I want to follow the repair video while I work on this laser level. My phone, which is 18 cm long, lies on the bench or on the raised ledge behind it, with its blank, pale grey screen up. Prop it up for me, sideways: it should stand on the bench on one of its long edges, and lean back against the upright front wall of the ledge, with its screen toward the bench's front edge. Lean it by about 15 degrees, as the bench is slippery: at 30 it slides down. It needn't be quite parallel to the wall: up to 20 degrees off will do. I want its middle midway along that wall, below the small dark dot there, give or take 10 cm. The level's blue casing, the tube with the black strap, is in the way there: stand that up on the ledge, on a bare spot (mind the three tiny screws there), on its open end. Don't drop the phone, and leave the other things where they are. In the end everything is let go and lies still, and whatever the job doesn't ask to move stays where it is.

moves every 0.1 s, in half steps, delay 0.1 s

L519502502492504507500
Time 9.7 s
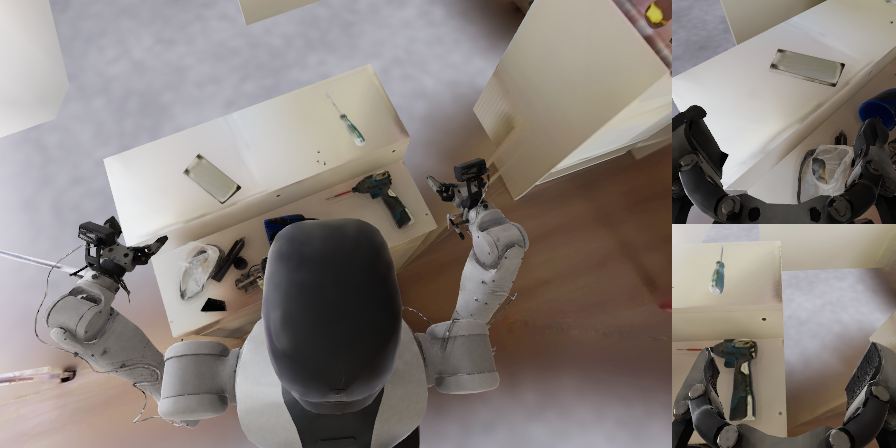C573 R573734360470526592595500531121e572760241 L379728326536527589593498463120e407750221

L537504506486510516500
L549502509483514518500e449468467
L549504508483512518500e438458462
L557510505478516523500
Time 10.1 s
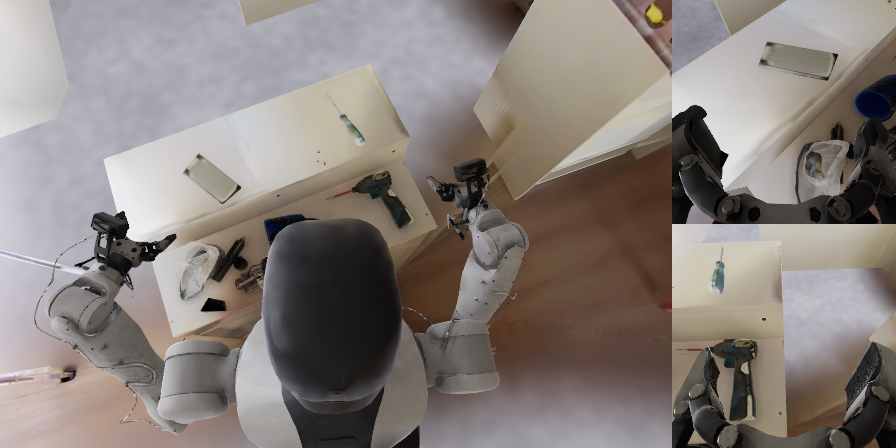C573 R573734360470526592595500531121e572760241 L386729328538539584591503458120e401746219

L563510507476518524500
L564506510476518524500e417436499
L566502511477518525500e408420503
L565510506475518526500
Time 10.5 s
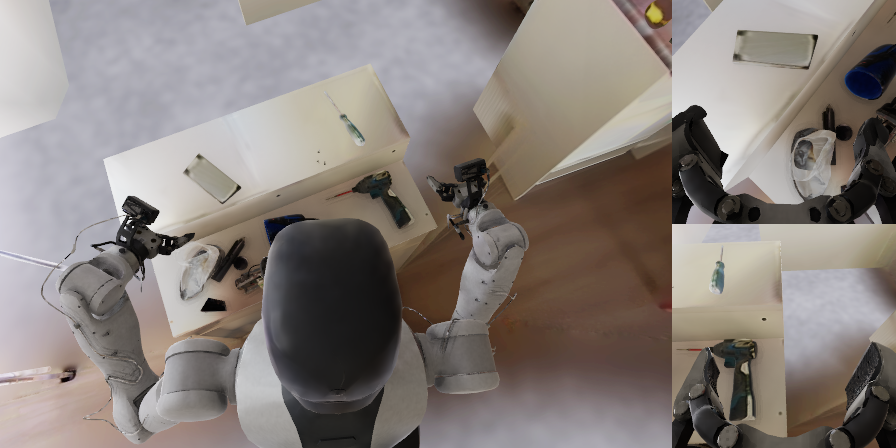C573 R573734360470526592595500531121e572760241 L398730330539558572584509447120e387736218

L565510508475518526500
L564504510477518527500e413382550
L564502510477518527500e415348555
L559508506477518527500
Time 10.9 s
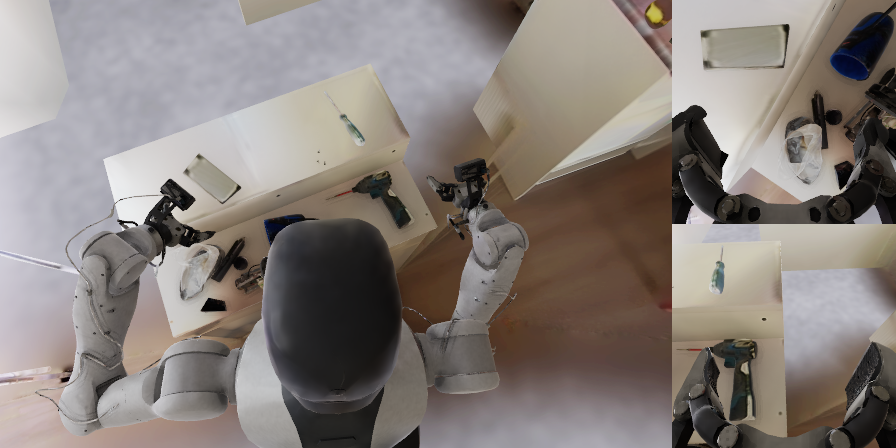C573 R573734360470526592595500531121e572760241 L411732331535576555576512436120e370713226

L557508507477518527500
L553508509476516528500e521164587
L542512509473514534500e572206606
L557518511470518535500e601288629
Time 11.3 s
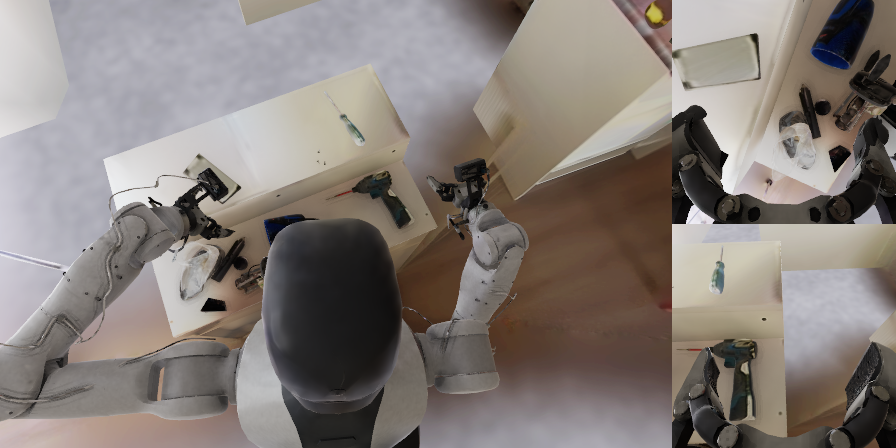C573 R573734360470526592595500531121e572760241 L423732333528588539566512426120e365669240

L564520510471520533500e604374628
L561528511477518527500
L561534511478516523500
L558544509479514521500
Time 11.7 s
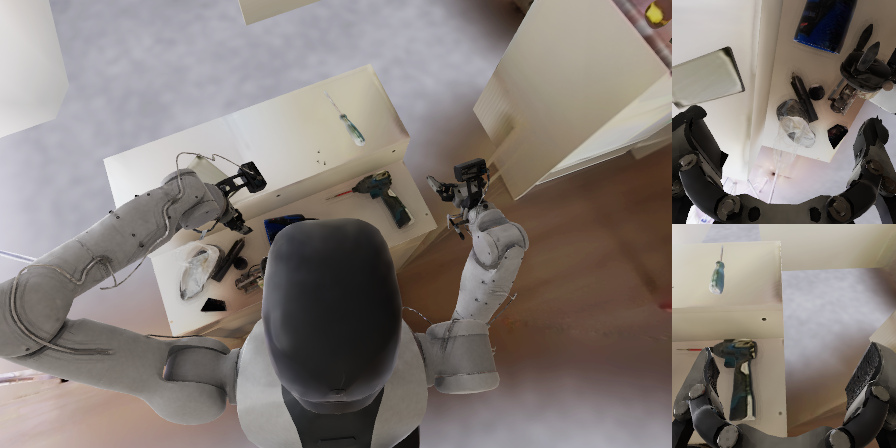C573 R573734360470526592595500531121e572760241 L435737334512597519554509416120e384641264

L555548510482514520500
L540540505487510514500
L537542506489508510500
L540552508488508512500
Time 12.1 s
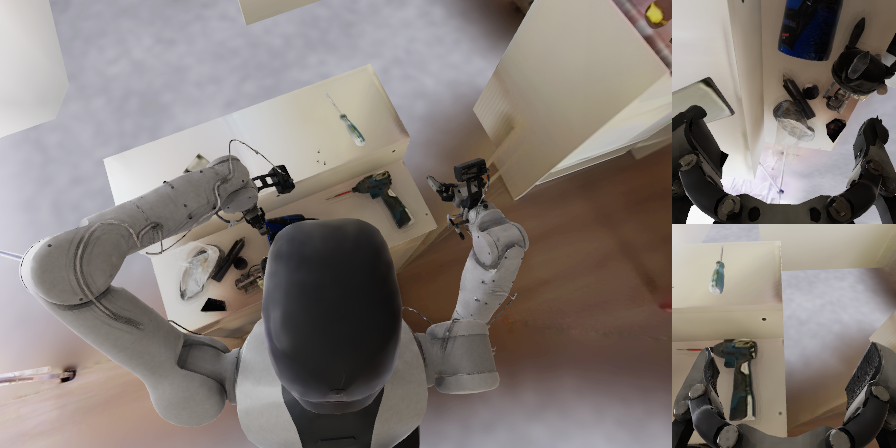C573 R573734360470526592595500531121e572760241 L445745336501600507546506411120e401640280

L543556507487510514500
L542556504487508514500
L543558507486508511500
L540556505487508509500e556550550
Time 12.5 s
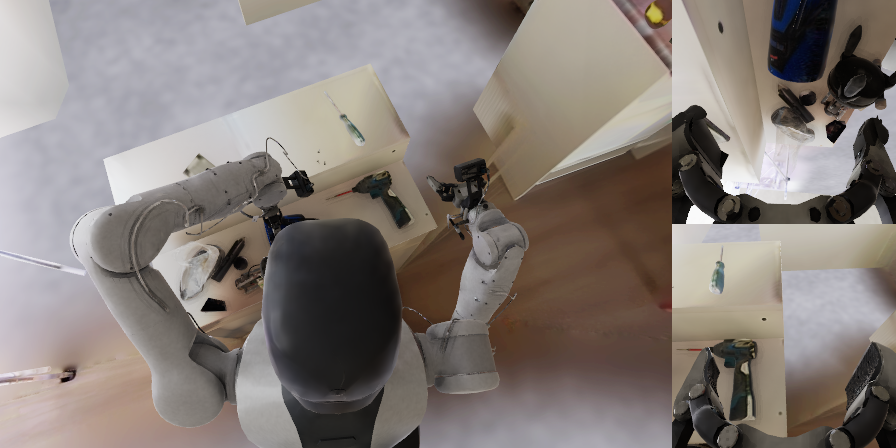C573 R573734360470526592595500531121e572760241 L453756337492600498540501409120e414645292

L527538504492506507500
L523530502493504506500
L522530504495504506500
L522530501495504506500
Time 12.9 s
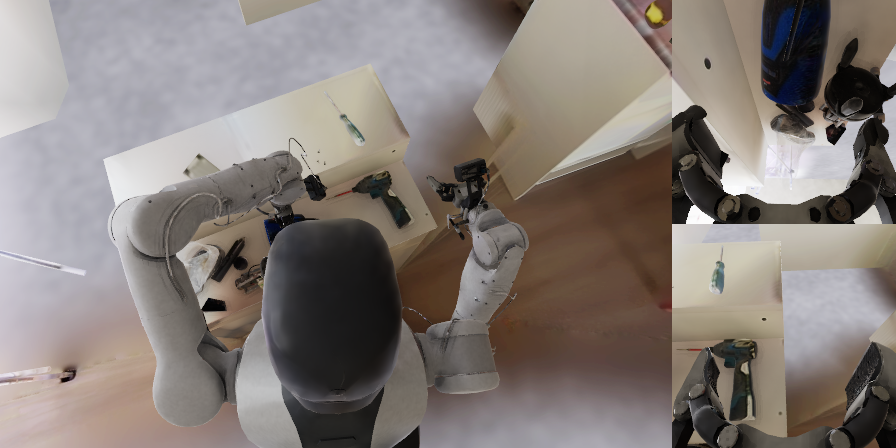C573 R573734360470526592595500531121e572760241 L458764338486599492537498407120e422652299

L517524501494504504500
L514518502495504502500
L513514501
L512512499498502504500
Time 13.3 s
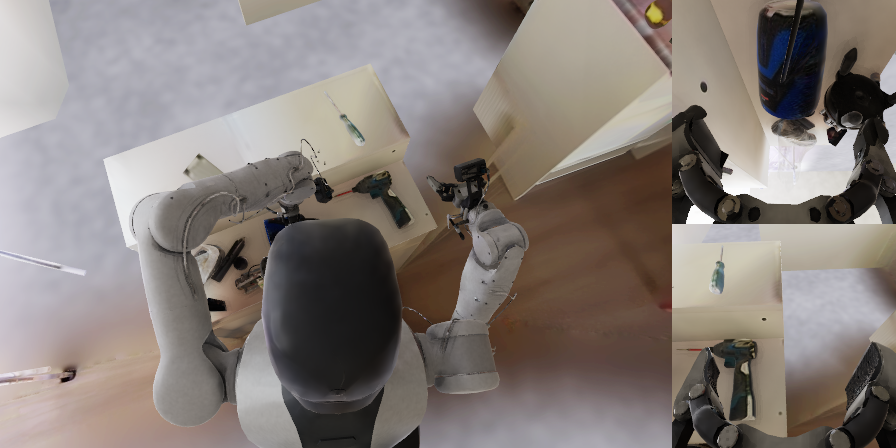C573 R573734360470526592595500531121e572760241 L461768339483598489535496406120e428656302

L509512500
L511512501497500501500
L508510502497500501500
L508510502497502501500
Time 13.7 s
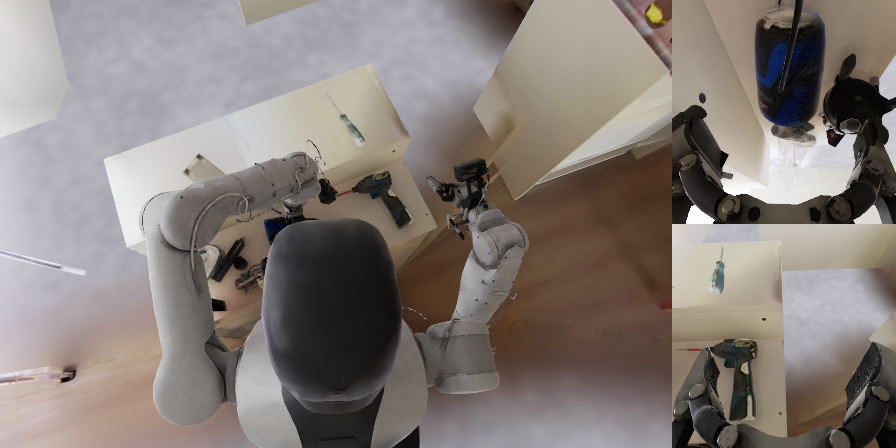C573 R573734360470526592595500531121e572760241 L463770339481597488534495406120e430659303

L507506499
L503502499
hold
hold
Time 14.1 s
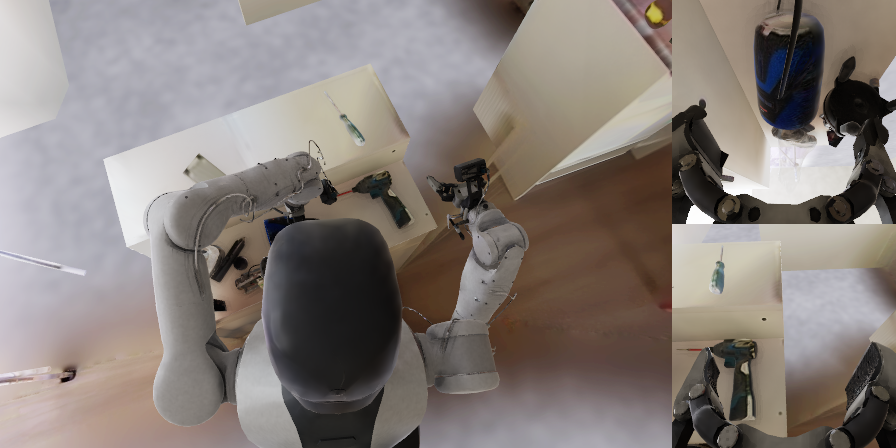C573 R573734360470526592595500531121e572760241 L463771339480597488533495406120e431660303

L497520496
L494538493
L489554490499502502500
L486558491
L490538493
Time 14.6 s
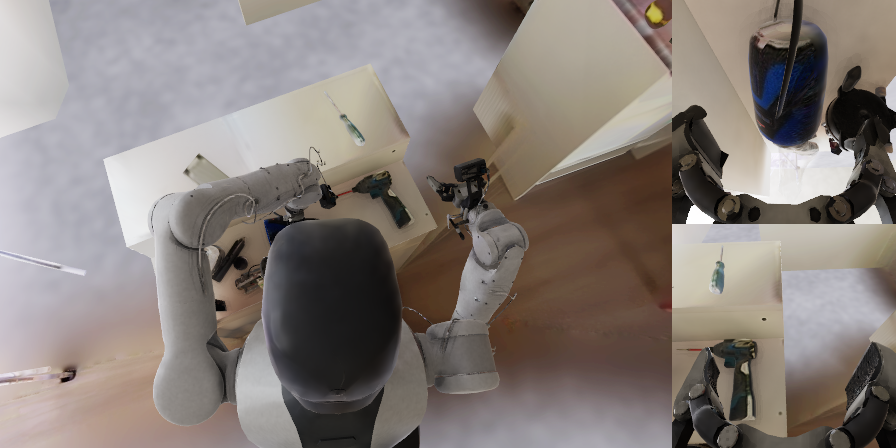C573 R573734360470526592595500531121e572760241 L462779338480597488532495406120e432664304

L491530496
L492534498
L491536496
L495520497
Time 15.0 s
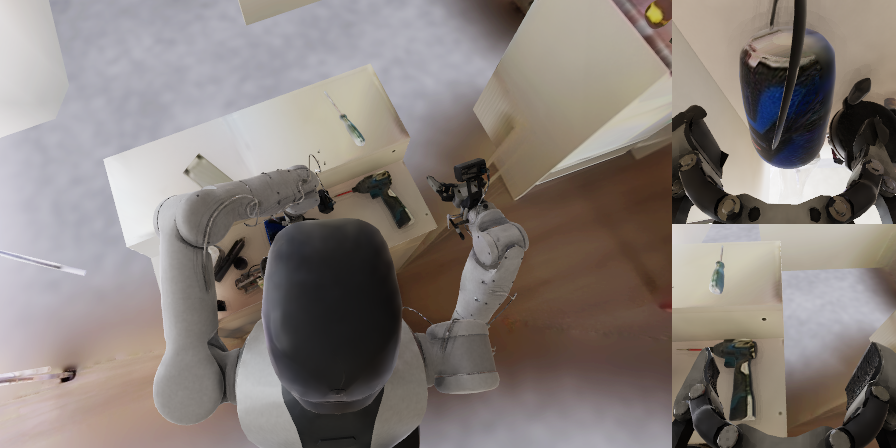C573 R573734360470526592595500531121e572760241 L461786337480597488532495406120e432668306

L496516498
L496518500
L495520497
L494516499
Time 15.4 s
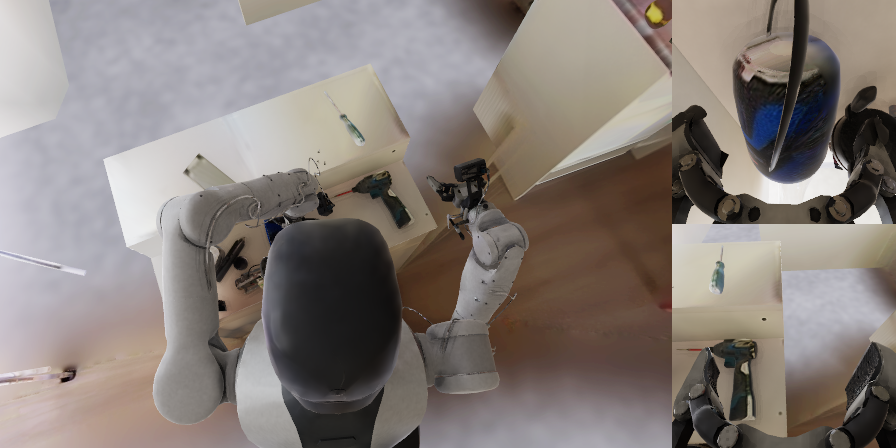C573 R573734360470526592595500531121e572760241 L460790337480597488532494406120e432670306

L496514500
L496512500
L496514498e513500500
L496512498e515498500
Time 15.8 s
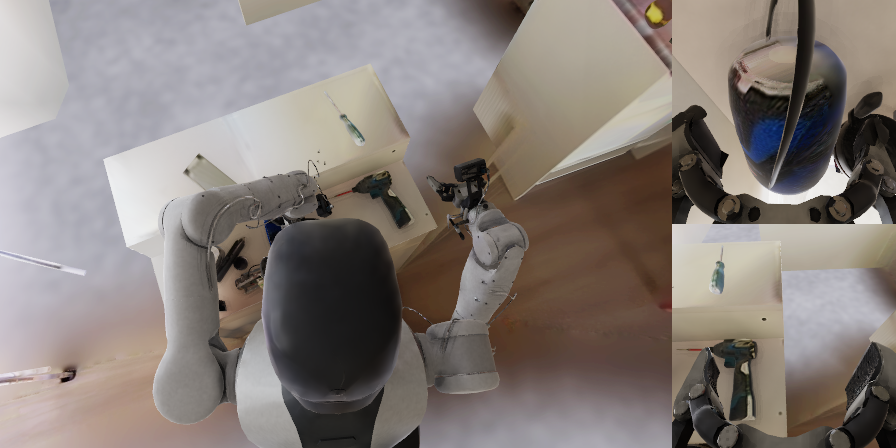C573 R573734360470526592595500531121e572760241 L459792336480597487533494406120e433672307

L495504502
hold
hold
hold
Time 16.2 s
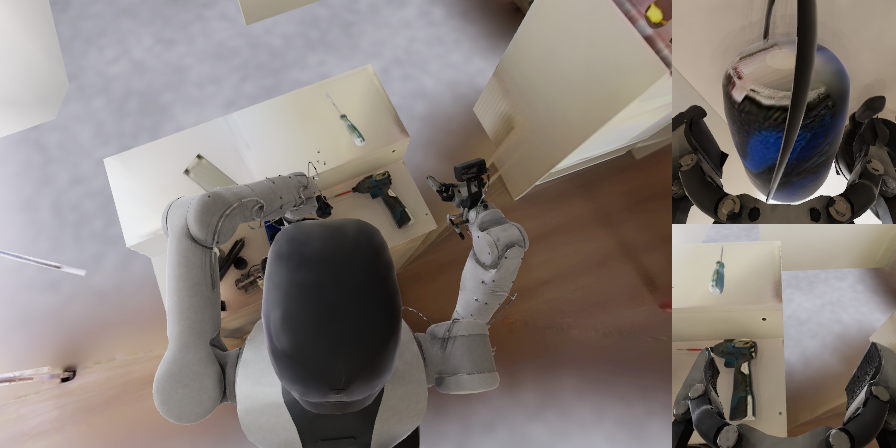C573 R573734360470526592595500531121e572760241 L459793336480597487532495406120e434672307

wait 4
L500500500500500500460
L500500500500500500460
L500500500500500500460
L500500500500500500463
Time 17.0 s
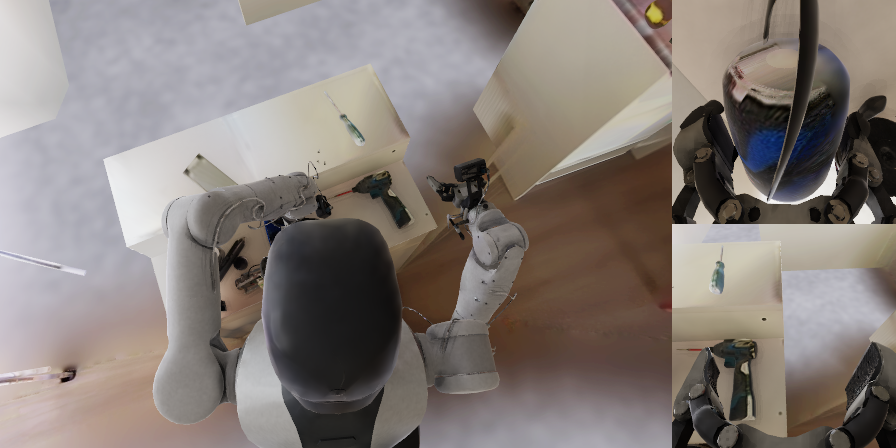C573 R573734360470526592595500531121e572760241 L459793336480597488532495406097e434672307

L500500500500500500463
L500500500500500500463
L502476501504498495490
L502454501507496490490
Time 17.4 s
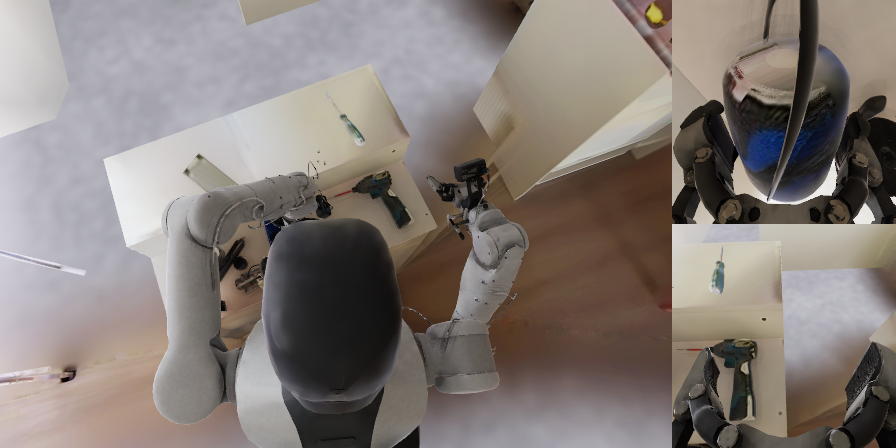C573 R573734360470526592595500531121e572760241 L459793336481597488533495406097e433670306

L502436505511494485490
L503432508515494483490
L502426510517492477490
L502422510519492474490
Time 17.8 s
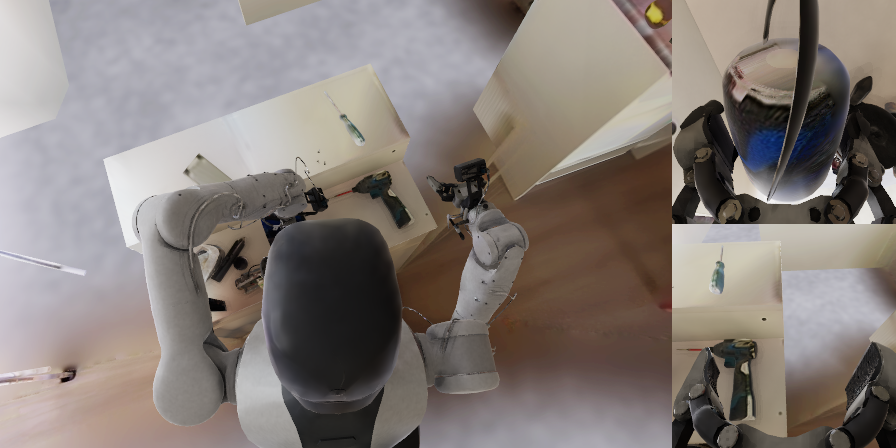C573 R573734360470526592595500531121e572760241 L459781338492600496537499407097e424660302

L501420512522490473490
L503422512522490471490
L503424512522490471490e412472448
L503426512522488471490e414482444
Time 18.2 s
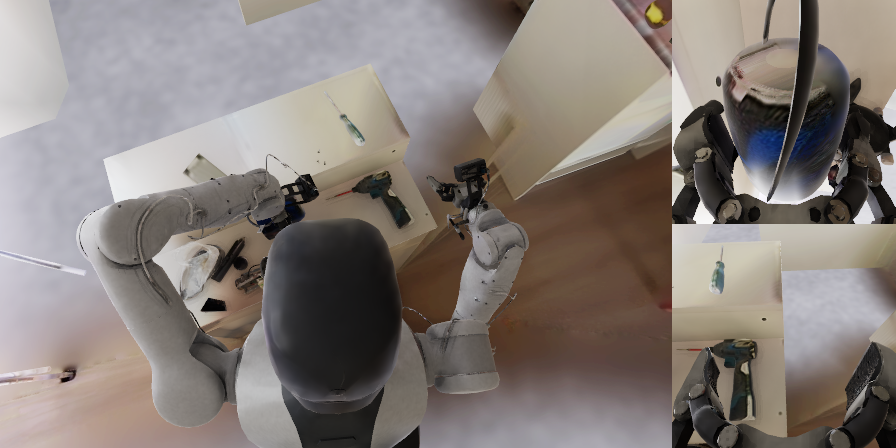C573 R573734360470526592595500531121e572760241 L459765341512599512544505410097e409649293

L505426513522488471490
L504428515522490471490
L502438523522490471490
L499450530522488471490
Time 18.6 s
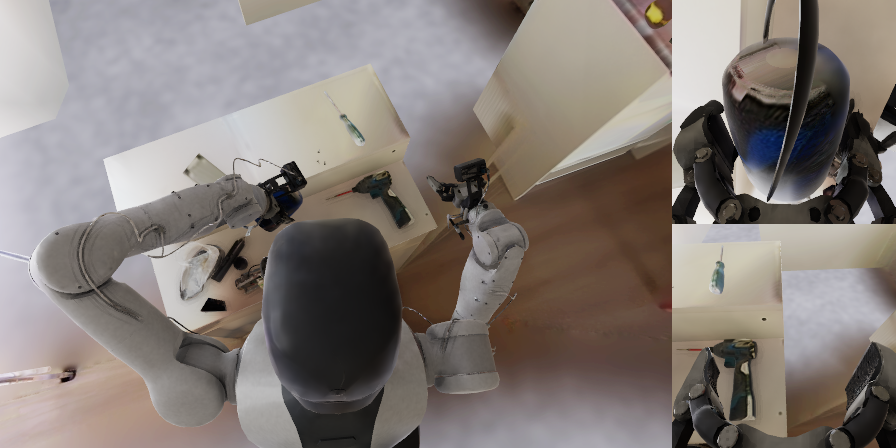C573 R573734360470526592595500531121e572760241 L460751345531591529552510415097e394647282

L498464541522488471490
L498474547522490471490
L496490556520488472490
L495500564520488472490
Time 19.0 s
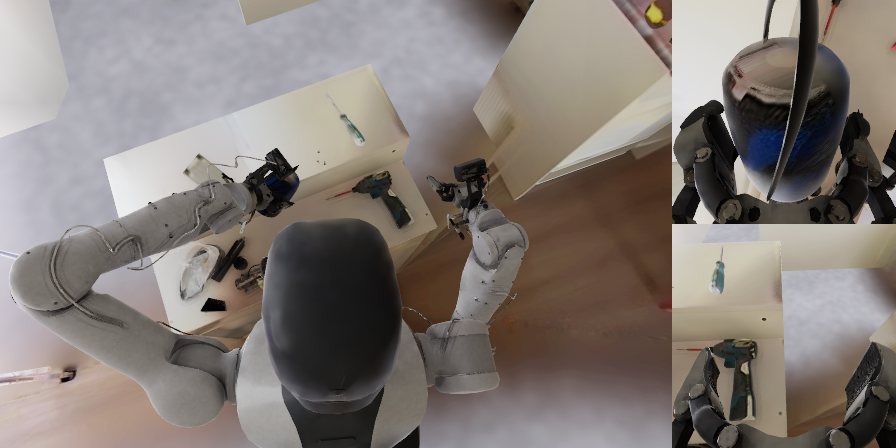C573 R573734360470526592595500531121e572760241 L461743355546576547561511422097e385652277

L495504568520488472490e479556512
L496504571520488472490e483558517
L496504571521488470490
L496504569521488470490
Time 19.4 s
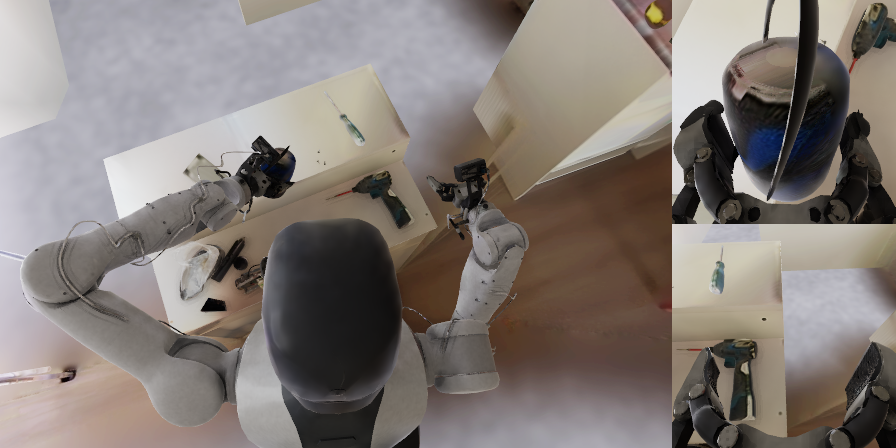C573 R573734360470526592595500531121e572760241 L461742369556556561569509428097e381662279

L495504568520486472490
L496504569522488473490
L497504563519490474490
L495508553515490478490
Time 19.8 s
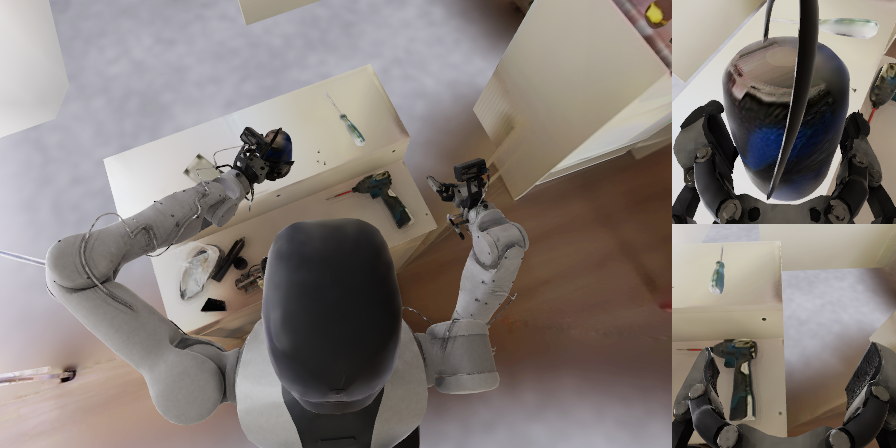C573 R573734360470526592595500531121e572760241 L460742384560533573576505436097e382672285

L499504544513492482490
L502504525507496490490
L500502518506498492490e522498519
L501496522507496490490e527496523
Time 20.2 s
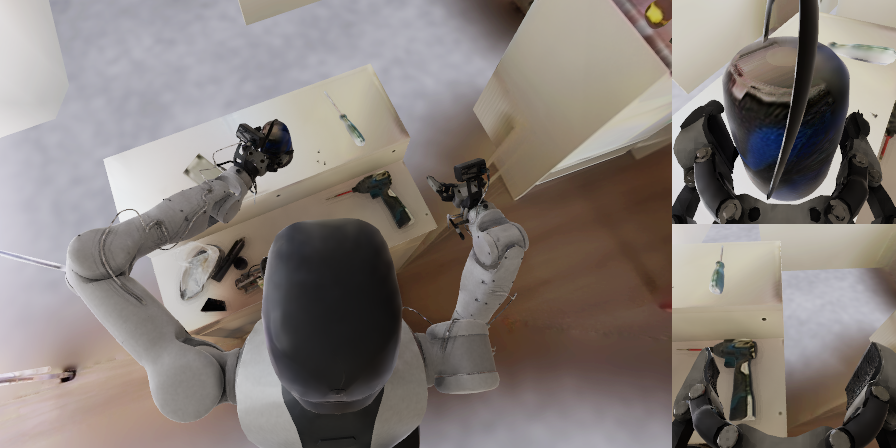C573 R573734360470526592595500531121e572760241 L459742391559520578580501440097e385679289

L499500522507498494490
L499498517507498494490
L500502515505498494490
L502498514505498494490e523496517
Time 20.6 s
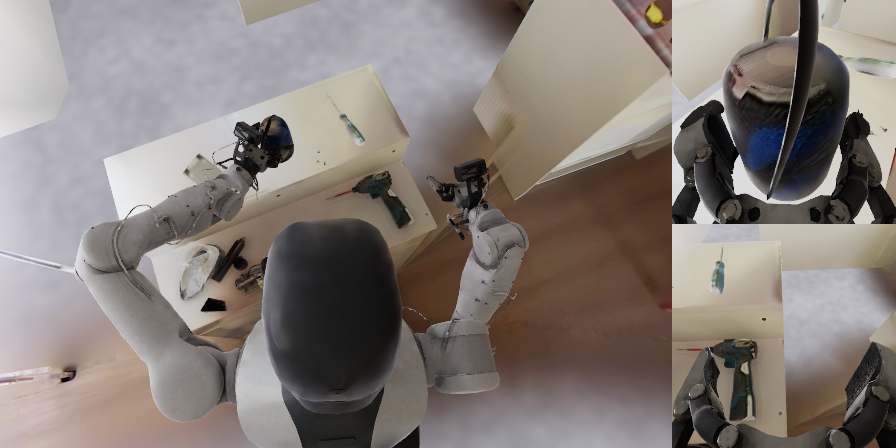C573 R573734360470526592595500531121e572760241 L459742395558514580581500441097e389679292

L500498513503498495490e525490518
L501498512504498497490
L499496513504498495490
L501500507
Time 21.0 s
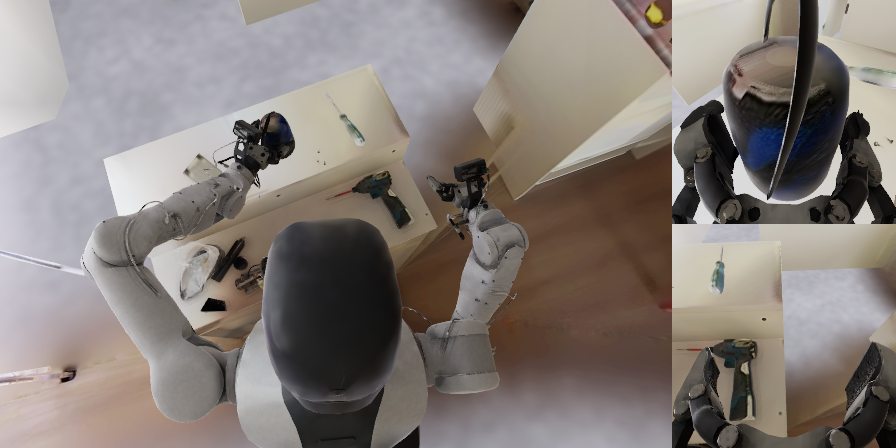C573 R573734360470526592595500531121e572760241 L459742398558510581582498442097e393679295

Le510494507
L502496501e509492504
hold
hold
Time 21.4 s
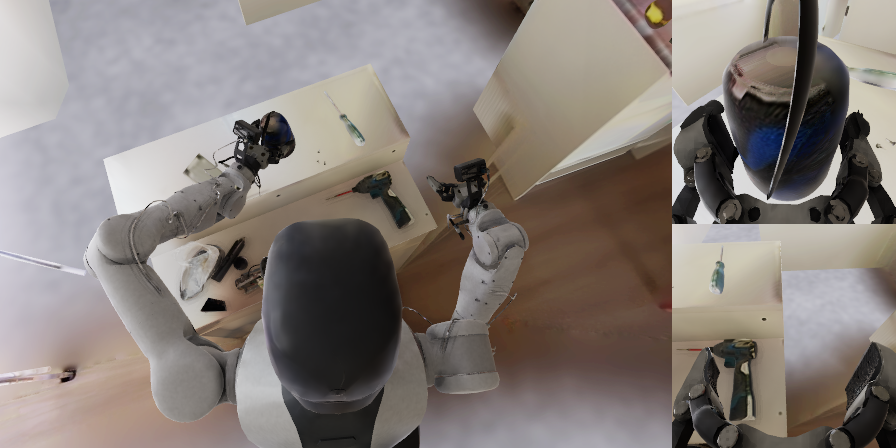C573 R573734360470526592595500531121e572760241 L459742398558509581582497442097e394679296

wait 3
L500502500
L500508500
L500514500
L503516499e521496512
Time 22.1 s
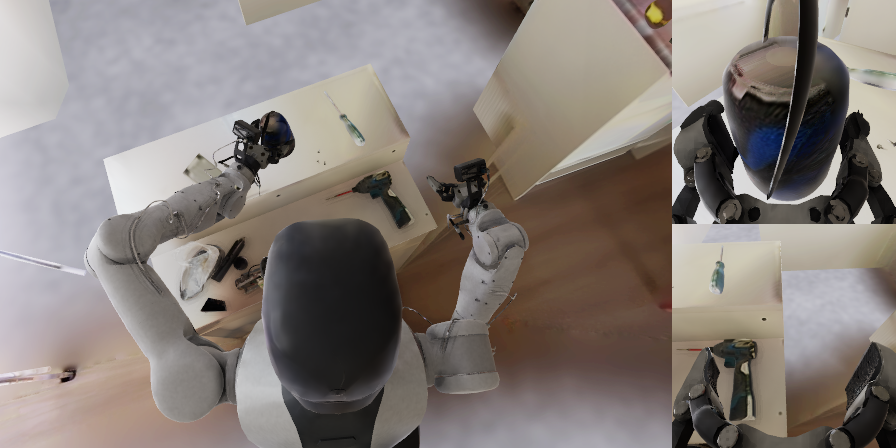C573 R573734360470526592595500531121e572760241 L459743398557508581582497443097e394680296

L501516498e525492514
L500514500
L497514501
L500516500
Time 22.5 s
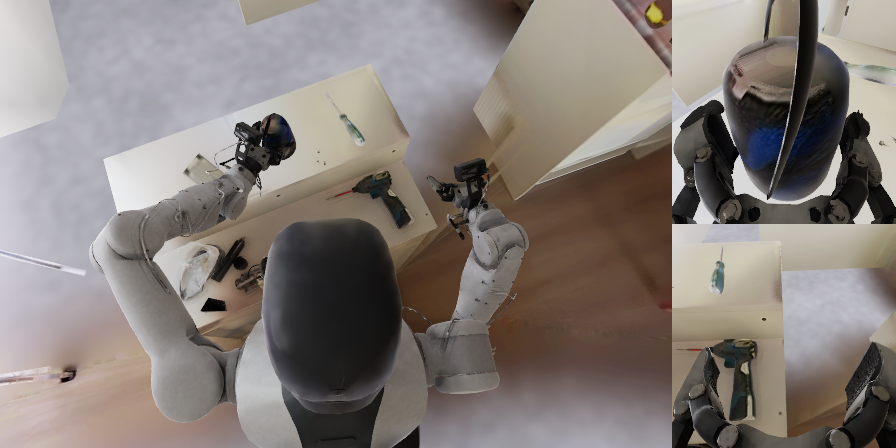C573 R573734360470526592595500531121e572760241 L459745398558508581582497442097e397679298

L499514497
L498514499e521494512
L498516499e525494514
L501514498
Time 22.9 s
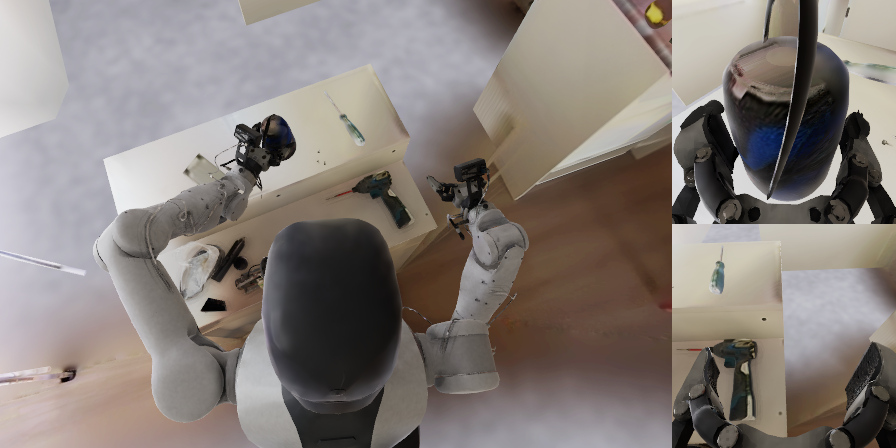C573 R573734360470526592595500531121e572760241 L459746398557507582582497443097e399679299

L500500500500500500490
hold
hold
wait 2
L499502497500500500524
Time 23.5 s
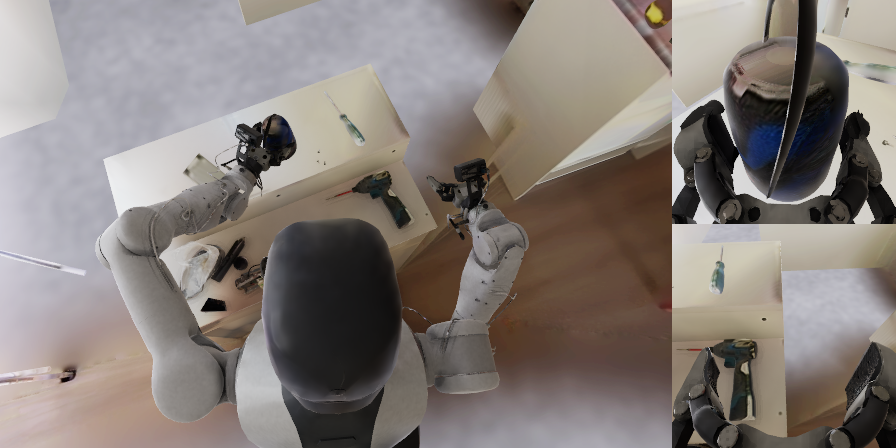C573 R573734360470526592595500531121e572760241 L459746399558507581582497442097e400679299

L499502497500500500524
L490498484499500502519
L480496471
L471488458e481466484
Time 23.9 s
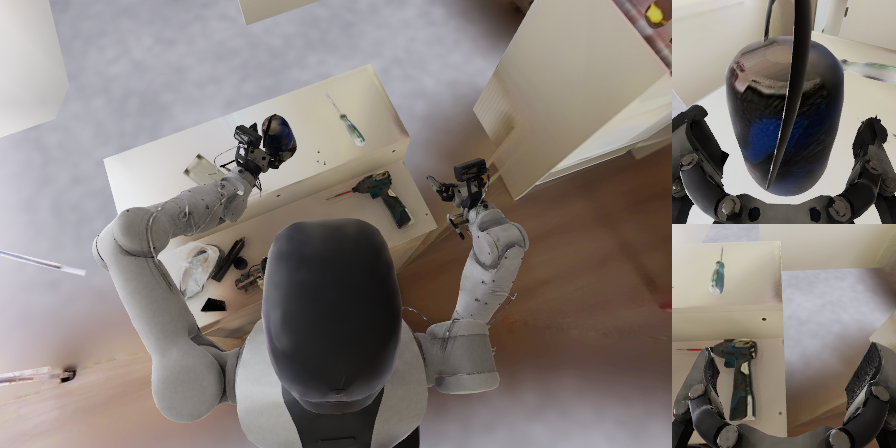C573 R573734360470526592595500531121e572760241 L458746396558507581582497442119e399677299

L468486454e480464482
L475488464
L480490471
L484490473
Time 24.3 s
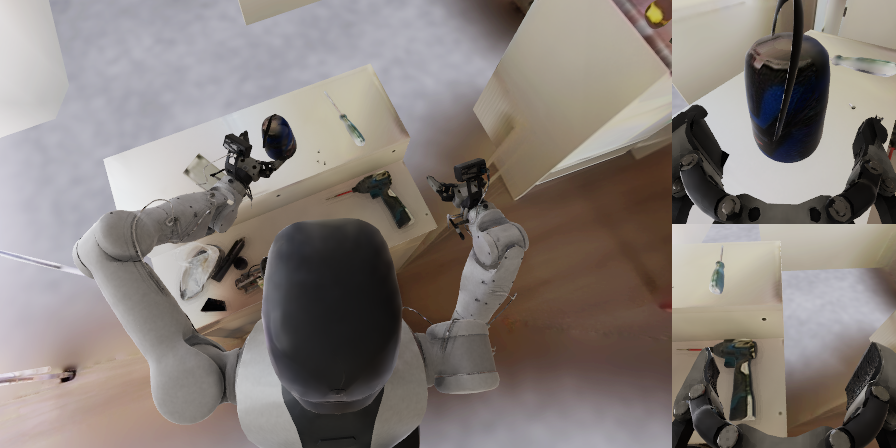C573 R573734360470526592595500531121e572760241 L453743389558507581582497442119e395672295

L484492477
L487492481
L490494484
L493496488
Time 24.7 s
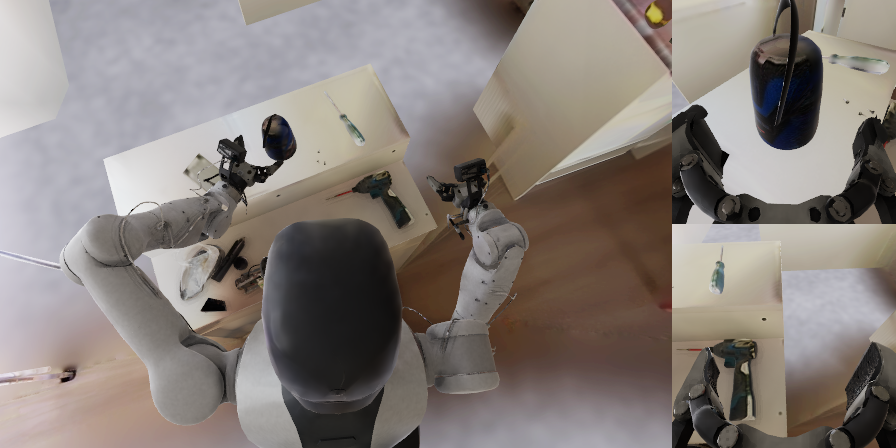C573 R573734360470526592595500531121e572760241 L450741384558507581582497442119e392669292

L493496490
L493496490499500502500
L492498489
L492498489
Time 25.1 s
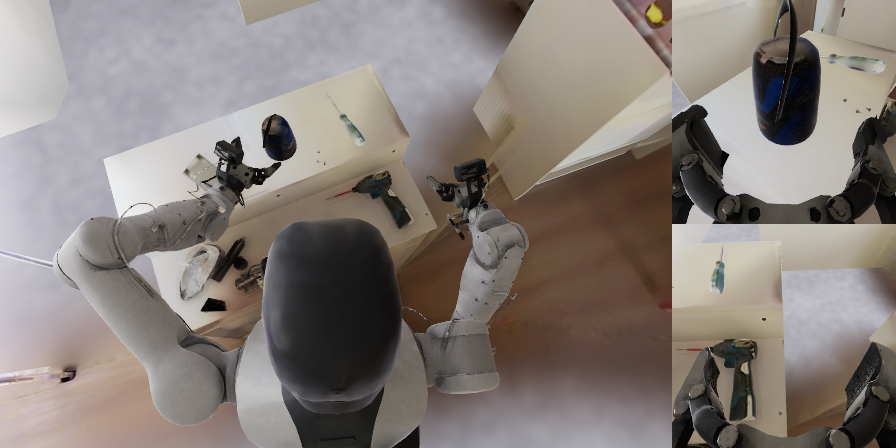C573 R573734360470526592595500531121e572760241 L449739383558508581582498442119e391667291

L494500493
hold
hold
hold
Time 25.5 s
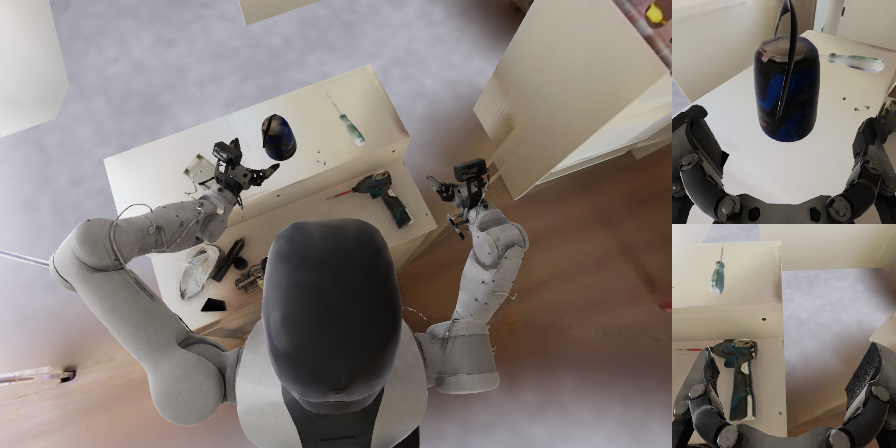C573 R573734360470526592595500531121e572760241 L448739382558508581582498442119e390666290

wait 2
L497498496498506510500
L493494492496514518500
L490484493499518522500
L489484495499518522500
L487484494498520523500
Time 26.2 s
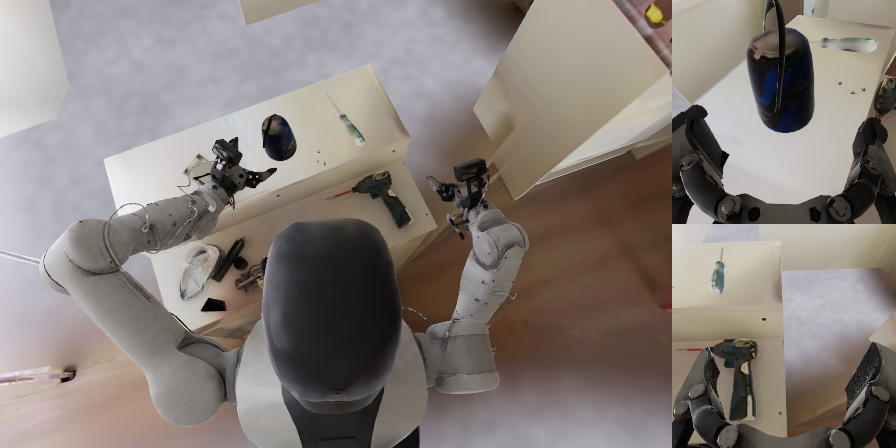C573 R573734360470526592595500531121e572760241 L447738379564518575575506434119e390660288

L486482491498522528500
L484480492497522530495
L486480493498522528495
L483480494498522528494e508468484
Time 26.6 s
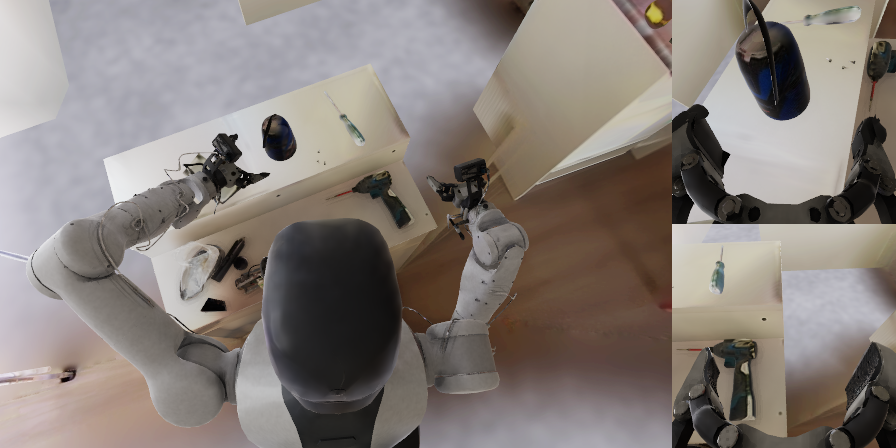C573 R573734360470526592595500531121e572760241 L445736376571533562560517422116e393652285

L484482492497522530500e509470485
L483478494498522528500
L486480493498524528500
L485482495499522530500
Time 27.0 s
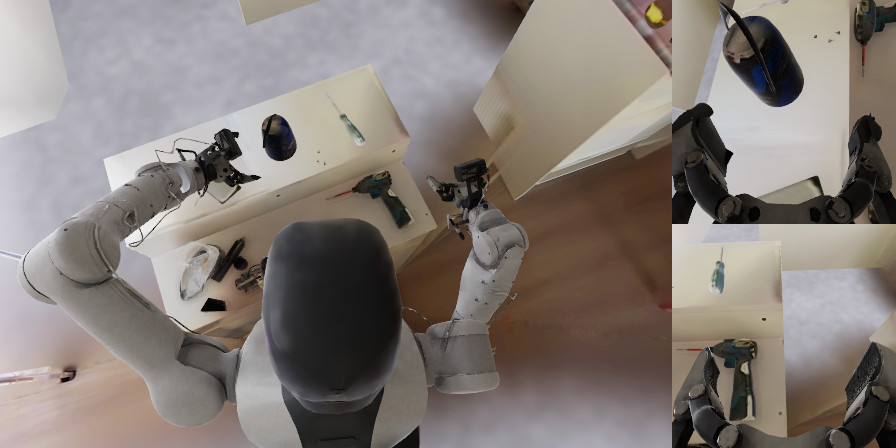C573 R573734360470526592595500531121e572760241 L443733373572549548541525412112e395646282

L485482495497522530500
L486480493498524528495
L483480494498524528495
L483484494497522530495
